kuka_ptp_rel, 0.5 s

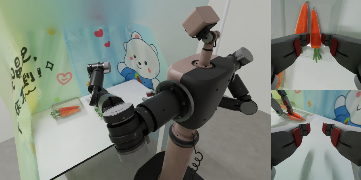R joints -143 102 65 -128 -9 13 -29, 413 -93 100, 90 24 -36, 31 -94 14, 51. L joints -150 -105 128 -43 -31 86 46, 546 182 28, 13 -22 -97, -99 -9 -11, 46. Camera -238 556 795, 63 -53 -56, -64 -77 0

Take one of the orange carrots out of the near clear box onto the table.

R: GRIP(50.1)
L: PTP_REL {A1 0.19, A2 0.15, A3 -0.11, A4 1.40, A5 -0.26, A6 -0.79, A7 0.95}
L: GRIP(42.6)
